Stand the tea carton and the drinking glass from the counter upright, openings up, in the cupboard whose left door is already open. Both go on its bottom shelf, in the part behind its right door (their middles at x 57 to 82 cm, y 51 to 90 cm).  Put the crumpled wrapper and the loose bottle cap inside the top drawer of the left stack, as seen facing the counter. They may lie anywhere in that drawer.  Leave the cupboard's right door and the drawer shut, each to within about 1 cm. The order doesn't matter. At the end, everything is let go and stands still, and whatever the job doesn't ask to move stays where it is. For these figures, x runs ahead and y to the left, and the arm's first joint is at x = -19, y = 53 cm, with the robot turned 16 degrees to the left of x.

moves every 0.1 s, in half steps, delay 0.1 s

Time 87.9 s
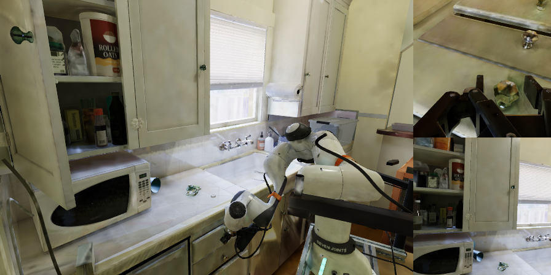C514 R532699497498582557432541440050e619569499

R489496503498502508460
R491496504496502507462
R491496504497502505471
R492496502497502505471
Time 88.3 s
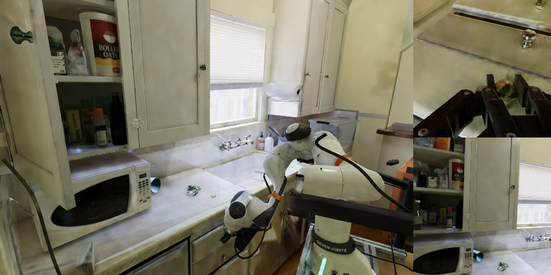C514 R532699497498582557432541439029e619569499

R492496502497502505471
R492496502497502505490
R492496502497502505490
R492496502497502505490
R491496504497502505490
R511496481495502504490
R531496458492504502490
R535496455492504502490
R553496431490506501490
R569496415488506498490
R576496408488508498490
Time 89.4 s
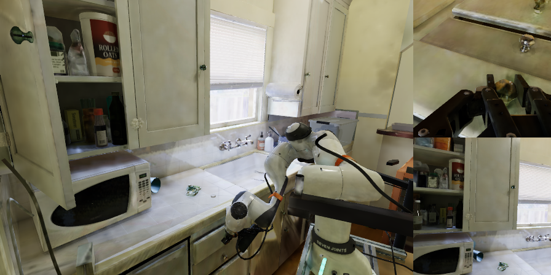C514 R534699494498582557432540439029e620569499

R583496400487508495490
R586496395487510495490
R583496400487510495490
R585496396485510494490
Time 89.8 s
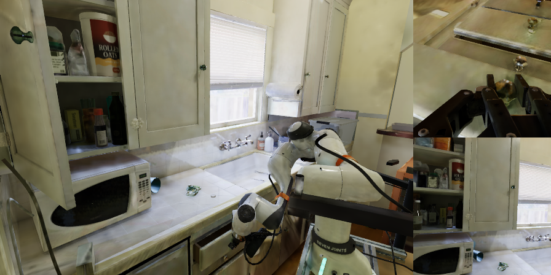C514 R542699484500584554432540439029e622567499

R586496395485510494490
R584496398486510492490
R585496396486510492490
R587496393484510491490
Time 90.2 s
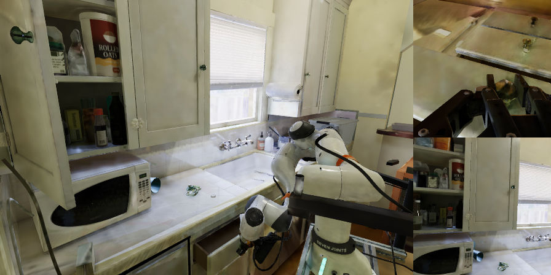C514 R551699474503586552432540439029e624566498

R583496400485510494490
R580496401485510494490e504488498
R579496402485510494490e501488498
R564496421487510495490
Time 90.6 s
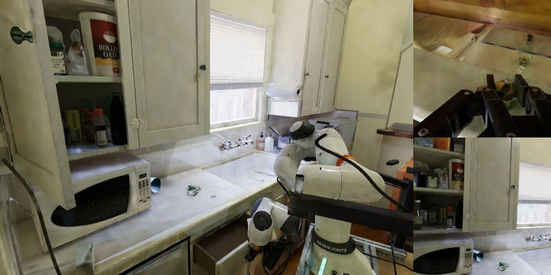C514 R560699464507587548432540438029e624566498

R545496441489508496490
R531496458492508498490
R522496469494508499490
R505496487494506499523
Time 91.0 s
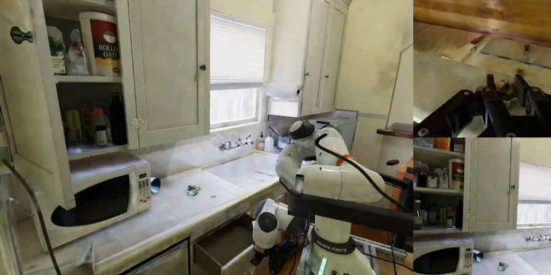C514 R564699459509588546432539438029e625565498

R492496502494506499523e488482498
R491496504494506499523e488482498
R490494513498504499514
R487452499501502498505
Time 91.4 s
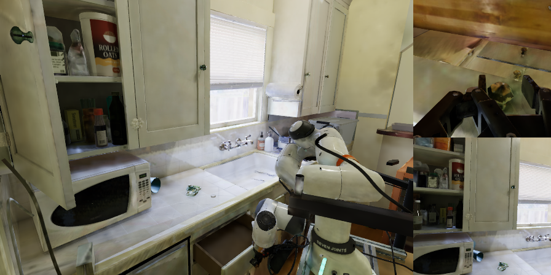C514 R564699458510590543430537438050e624565498

R480412482
R467376477499502497500
R464358482500502496500
R459356499500502493507
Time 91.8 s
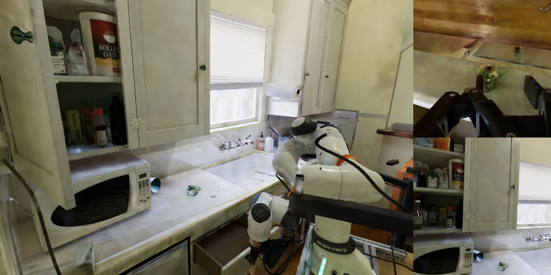C514 R558689453510591539429534439052e623561497

R455362514497500489507
R445374528495502488519e520454481
R434382538494502487514e508466486
R422390548492502486525
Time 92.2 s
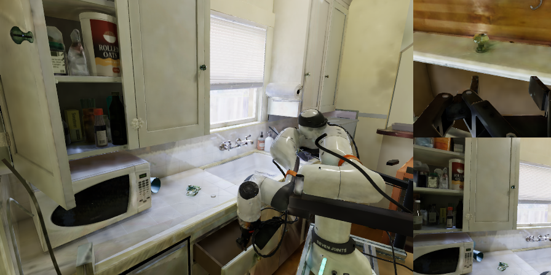C514 R548669452513593536428533439068e625554495

R415396552489502487516
R440428540491502488514
R468458523494500490505
R494482510498498492500
